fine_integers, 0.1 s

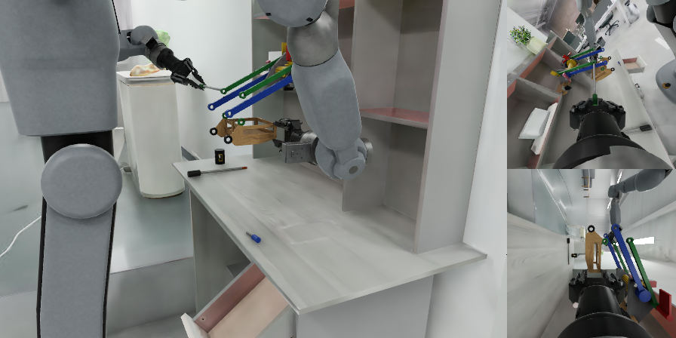R 470 11 218, 0 100 -1, 1 1 100, 41. L 378 347 316, 50 -71 -48, -70 -1 -72, 15. Camera 25 -881 410, 38 88 -28, 92 -40 0
46976,1059,21843,-147,-22215,-22089,4119,37832,34652,31622,-15557,22133,-15940,1496

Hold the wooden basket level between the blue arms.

46919,941,22307,-188,-22246,-22017,0,37853,34662,31629,-15560,22134,-15931,0
